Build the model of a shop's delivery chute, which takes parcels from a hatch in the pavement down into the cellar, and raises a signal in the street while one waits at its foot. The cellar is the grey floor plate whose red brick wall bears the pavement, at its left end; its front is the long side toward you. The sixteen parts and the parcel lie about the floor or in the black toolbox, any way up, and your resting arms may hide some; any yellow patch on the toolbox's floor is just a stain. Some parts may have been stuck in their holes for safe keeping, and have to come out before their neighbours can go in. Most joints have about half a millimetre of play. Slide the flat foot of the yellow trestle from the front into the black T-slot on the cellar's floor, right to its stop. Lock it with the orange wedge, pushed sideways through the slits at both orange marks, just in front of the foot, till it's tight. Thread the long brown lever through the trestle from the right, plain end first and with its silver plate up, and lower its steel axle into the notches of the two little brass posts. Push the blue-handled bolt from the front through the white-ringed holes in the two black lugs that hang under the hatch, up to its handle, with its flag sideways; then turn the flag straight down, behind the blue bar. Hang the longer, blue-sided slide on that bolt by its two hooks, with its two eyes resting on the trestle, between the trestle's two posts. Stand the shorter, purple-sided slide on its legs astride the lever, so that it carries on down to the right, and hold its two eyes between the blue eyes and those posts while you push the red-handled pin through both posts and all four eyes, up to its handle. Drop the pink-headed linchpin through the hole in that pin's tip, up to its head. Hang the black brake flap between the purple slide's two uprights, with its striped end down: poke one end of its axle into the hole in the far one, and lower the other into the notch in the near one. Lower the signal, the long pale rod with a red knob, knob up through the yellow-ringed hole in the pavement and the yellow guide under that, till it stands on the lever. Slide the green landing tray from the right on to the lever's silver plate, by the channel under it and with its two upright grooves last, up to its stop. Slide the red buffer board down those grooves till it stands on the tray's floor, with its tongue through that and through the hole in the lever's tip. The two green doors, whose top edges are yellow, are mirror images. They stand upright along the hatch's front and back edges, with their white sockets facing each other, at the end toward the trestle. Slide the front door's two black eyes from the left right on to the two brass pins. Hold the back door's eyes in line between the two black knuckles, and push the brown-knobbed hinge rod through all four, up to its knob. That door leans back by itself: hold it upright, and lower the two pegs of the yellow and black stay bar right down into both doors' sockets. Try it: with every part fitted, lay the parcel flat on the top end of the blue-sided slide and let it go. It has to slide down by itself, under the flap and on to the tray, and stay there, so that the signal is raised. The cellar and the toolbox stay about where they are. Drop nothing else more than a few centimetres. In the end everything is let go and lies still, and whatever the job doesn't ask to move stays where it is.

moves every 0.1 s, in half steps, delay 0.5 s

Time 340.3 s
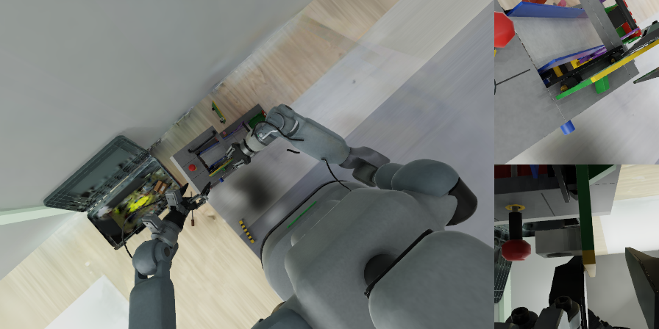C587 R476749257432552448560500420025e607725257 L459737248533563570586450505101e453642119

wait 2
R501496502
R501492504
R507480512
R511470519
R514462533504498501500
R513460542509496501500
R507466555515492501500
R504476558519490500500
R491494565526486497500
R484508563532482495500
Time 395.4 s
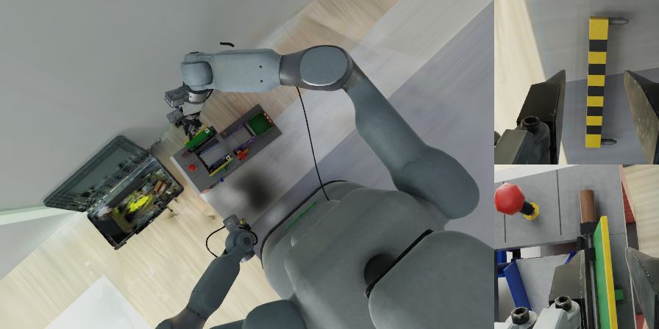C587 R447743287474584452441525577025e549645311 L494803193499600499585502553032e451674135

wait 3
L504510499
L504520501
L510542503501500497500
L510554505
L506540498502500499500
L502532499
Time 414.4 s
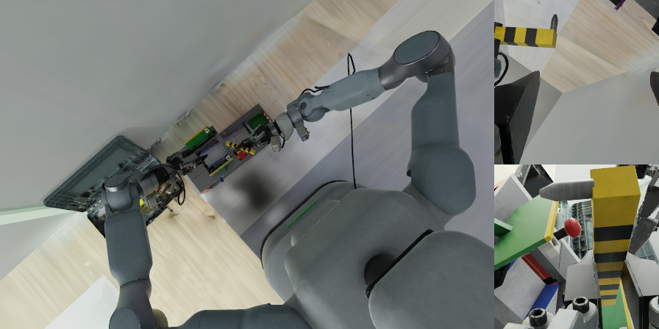C587 R492738276412512454470411534014e617661324 L460736273567558547426548547059e440659160

Re491494503 L481502505508512516500
L484502504507512514500
L482506502506514517500
L482502504508512516500
L488502502506508511500
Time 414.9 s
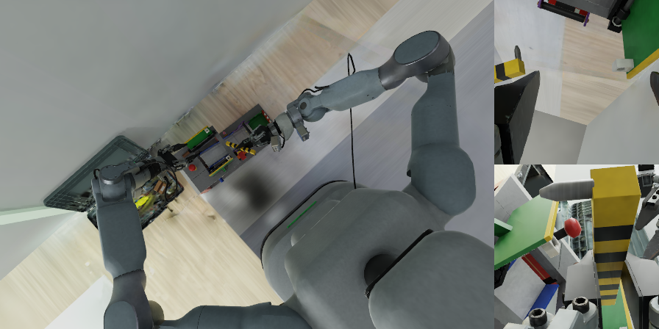C587 R492738276412511454471411535014e616661325 L451737276560569541429522567059e438656165

L489504500503506509500
L490504502503508509500
L491502503506510511500
L492504501503506508500
L492504501502504506500
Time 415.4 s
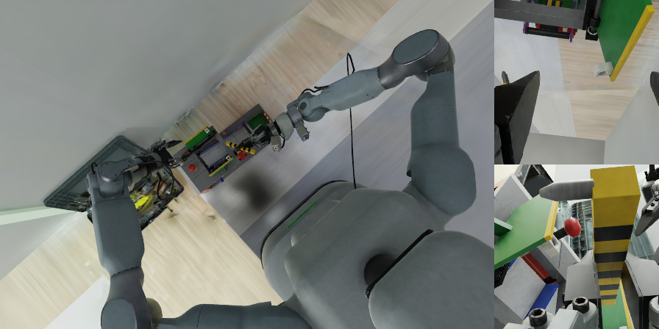C587 R492738276412512454470411534014e616661325 L447737278555573540433509574059e438655167

L494504500502506506500
L496502499501504504500
hold
hold
hold
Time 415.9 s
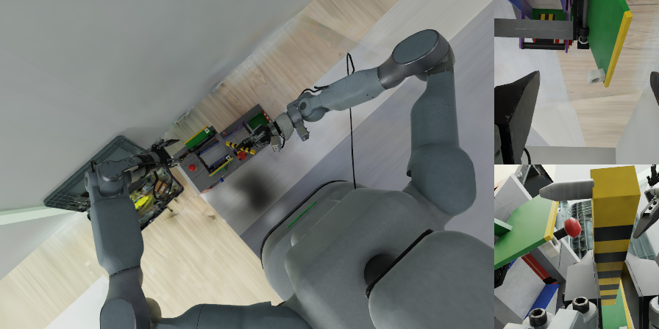C587 R492738276412512454470411534014e616661325 L445738278552576540437502578059e438654168

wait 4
L506510504
L512520509
L523534515
L528540518
L527538516
L514524510
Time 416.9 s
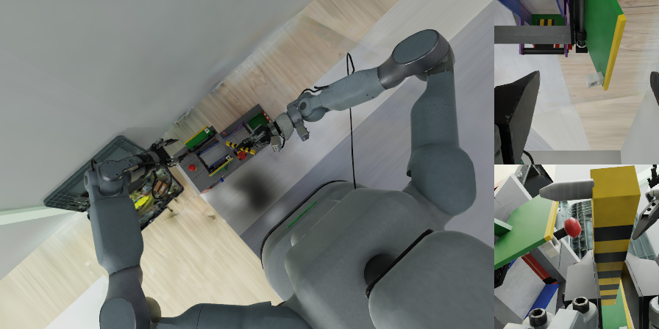C587 R492738276412512454470411534014e616661325 L444738278551576539439500579059e438654169

L511520507
L510518509
L514520510
L512516509
L508514505
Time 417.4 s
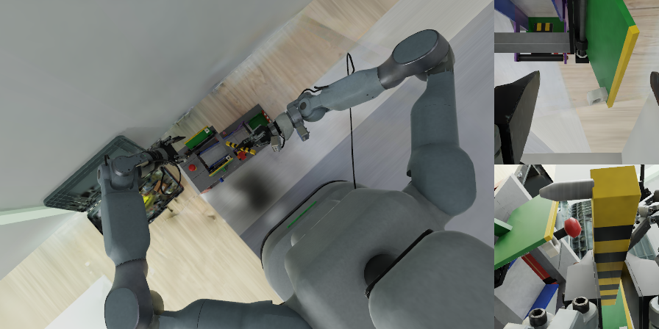C587 R492738276412512454470411534014e616661325 L450745282551576539439501579059e438657172

L506512504
L506514504
L508512505
L508512505
L506508504
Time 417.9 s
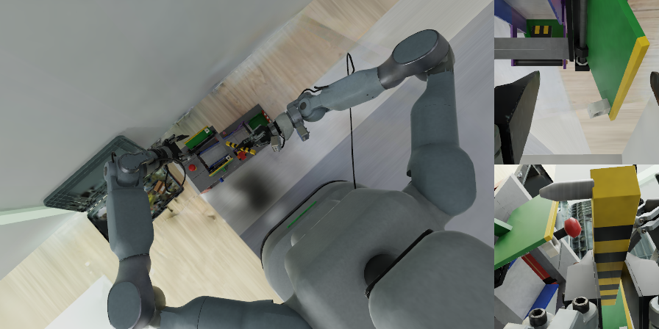C587 R492738276412512454470411534014e616661325 L452749284551576539439500579059e439659174

L503504501
hold
hold
L500502500501498502460
L500502500501498502460
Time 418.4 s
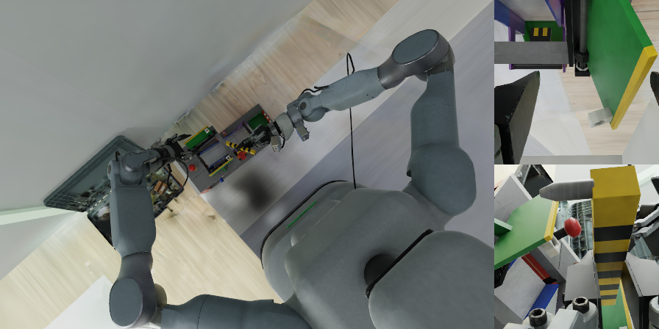C587 R492738276412512454470411534014e616661325 L453751285551576539439500579059e439660175

L502502499500500500460
L502502499499500498471
L502502499499500498483
L503502501500500500495
hold
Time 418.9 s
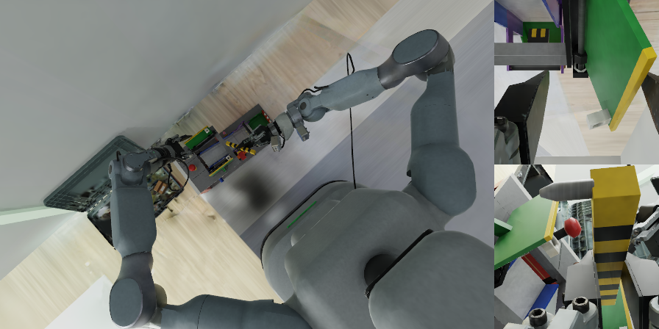C587 R492738276412512454470411534014e616661325 L453751285550577540438499579030e439660175

hold
hold
hold
hold
hold
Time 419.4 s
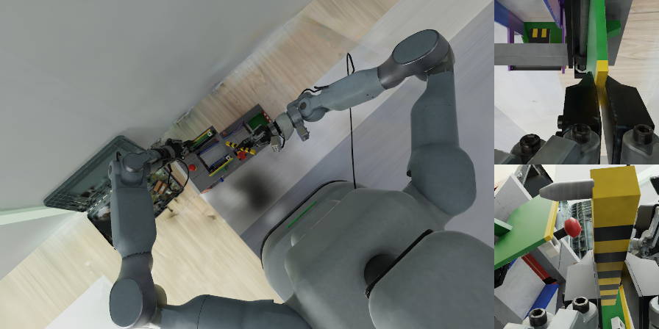C587 R492738276412512454470411534014e616661325 L453751285551577540438500579004e439660174

hold
R496500499503502501490
R492500501503504503490
R485498501508508504490
R482498502511514507490
R473494501516518509490
R468496499519522510490
R463490498519524512490
R463492498519524512490
R461494499521524511490
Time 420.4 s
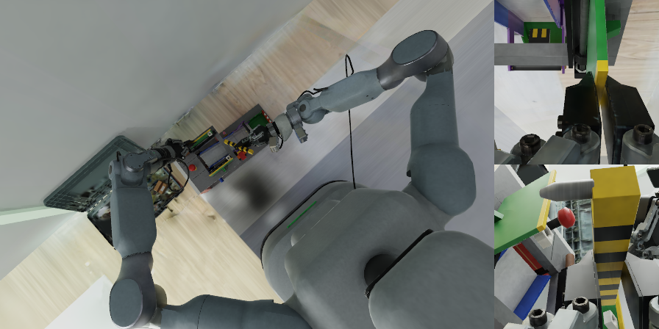C587 R489738278409512461475408530014e615662325 L453751285551577540438500579004e439660174

R461494499521524511490
R477496496512514509490e491534488
R482500496511512507490e493536486
R478506510513516506490
R482506502508512505490
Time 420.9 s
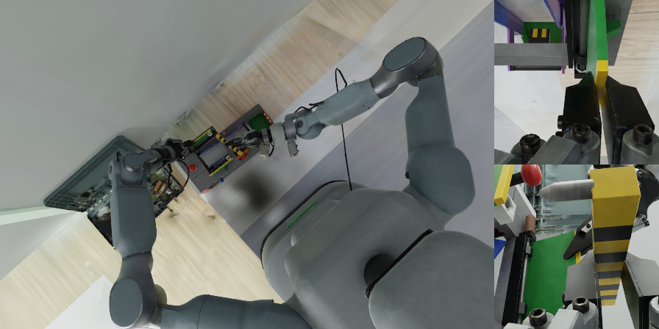C587 R478737280401507487491401513014e611669323 L453751285551577540438500579004e439660174

R488510502508508504490
R491514503508508504490
R491512503505508502490
R494514502
R497512503503502501490
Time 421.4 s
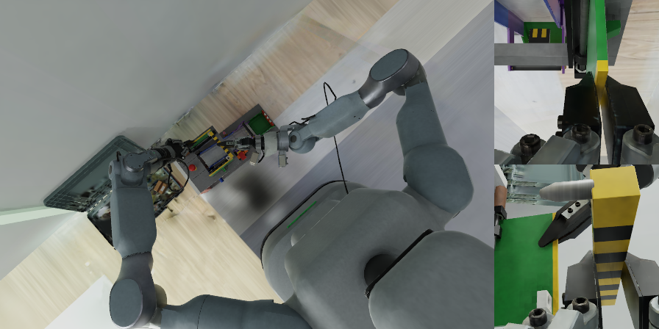C587 R473736280400502498498400505014e607677320 L453751285551577540438500579004e439660174

R498514505e507520489
R499512504e511518490
R502514506
R502508506
R501504502
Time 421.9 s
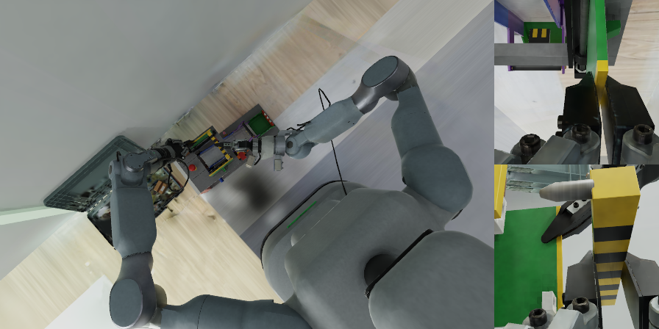C587 R471739280400500503500400500014e605681318 L453751285551577540438500579004e439660174

hold
hold
R501502502
R499504503
R499506503
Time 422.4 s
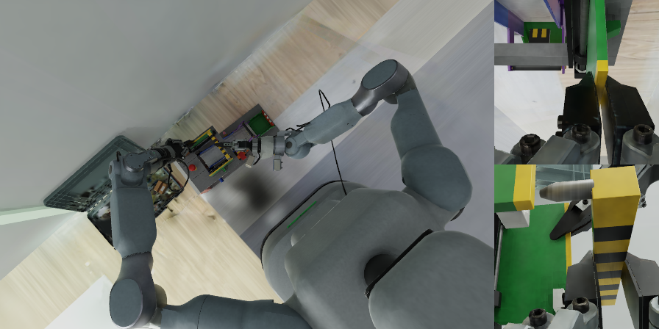C587 R471741281400500503500400500014e606683317 L453751285551577540438500579004e439660174

R499508503
R500510500
R500510500
R500510500e509514490
R501510502e511514490
R502516506
R504520505
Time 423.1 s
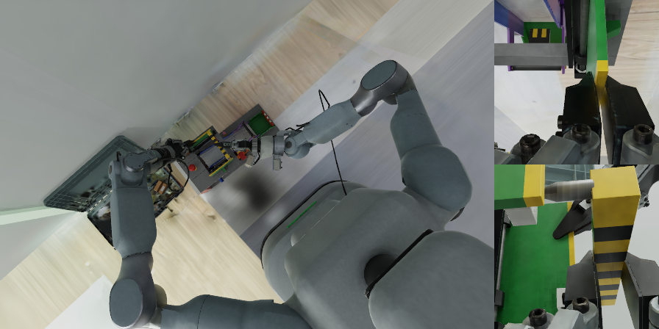C587 R471742281400500503500400500014e606684316 L453751285551577540438500579004e439660174

R503520501
R503516501
R503514501
R502512499
R502508499
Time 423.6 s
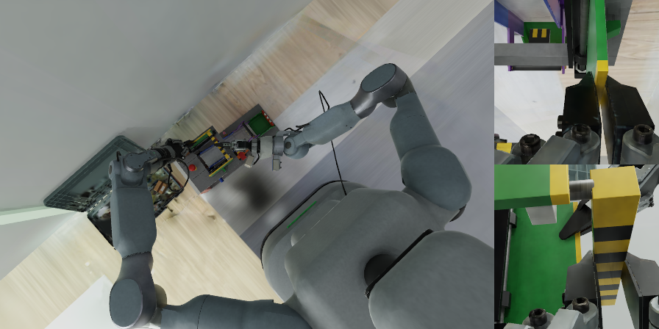C587 R471744281400499503501400499014e606686315 L453751285551577540438500579004e439660174

R502506499e509506495
R502506499e509506495
R503506501
R503506501
R502506499
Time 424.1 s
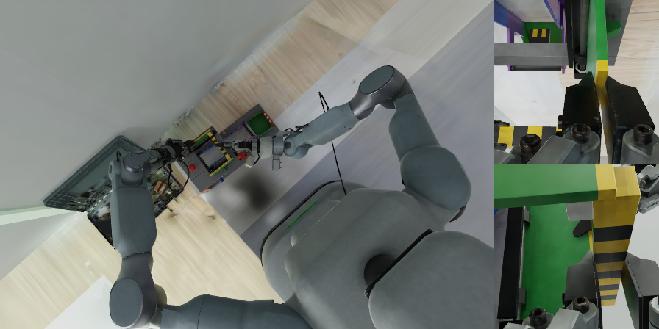C587 R471746281400499503501400500014e606687314 L453751285551577540438500579004e439660174

R502506499
R503506501
R502506499
R502506499
R502506499
R503506501
R503506501
R502506499 L501502502500500500522
R502506499 L501502502500500500522
R503506501 L502500499500500500518
R503506501 L501500497500500500505
R503506501
R503506501
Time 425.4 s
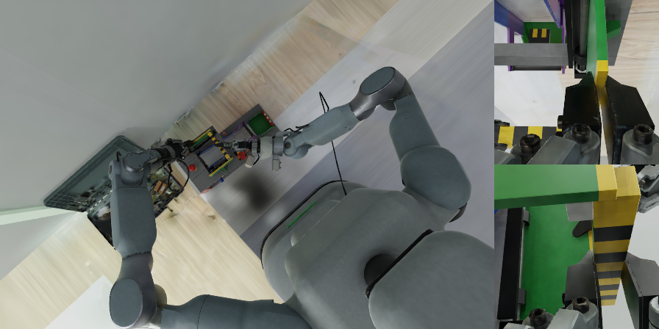C587 R471746281400499503501400500014e607688314 L453751285550577540438500579007e439660174

R503506501
R503504501
R503504501
R502504499
R502504499
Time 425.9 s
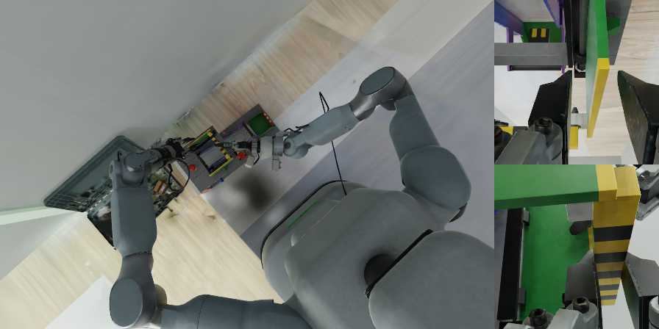C587 R471746281400499503501400500014e607688314 L453751285550577540439500579025e439660174

R502504499
R502504499
R502504499
R503504501
R501504502
R500504500
hold
R500504500
hold
R500504500499500498522
R501504502499500498522
R502500499500500500519
R500492500501500502506
R498490501
R498490501
R498488501
R498488501
R498488501
R496488499
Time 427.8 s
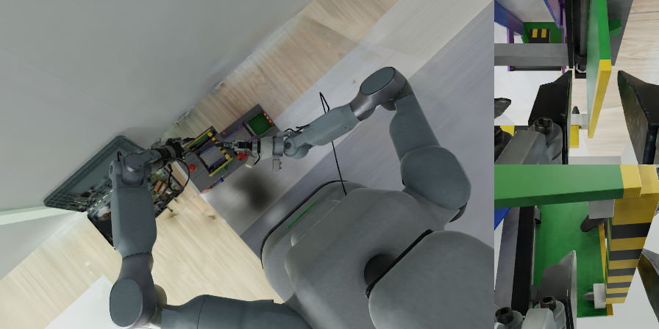C587 R471748281400502503498400500034e607688314 L453751285550577540439500579025e439660174

R496488499
R497492499
R497492499
R497492499
R497492499
R498492501
R498494501
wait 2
R504498501 L497496499
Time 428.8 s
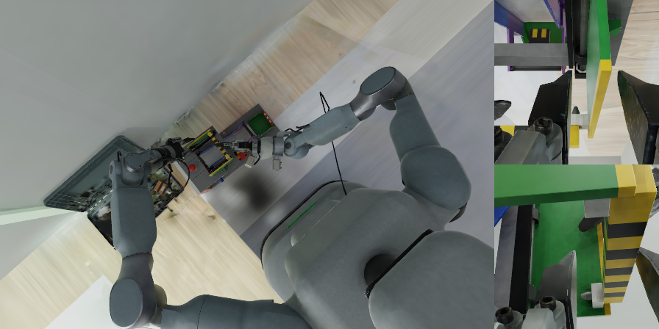C587 R471747281400501503499400500034e607688314 L453751285550577540439500579025e439660174

R509498501 L494492496
R528500501 L484480491
R545500496 L474468486500498500500
R564500500498500501500 L462464482502492499506
R573498501e564490496 L454466478503486501506
R556502501e553494494 L466478482501488502505
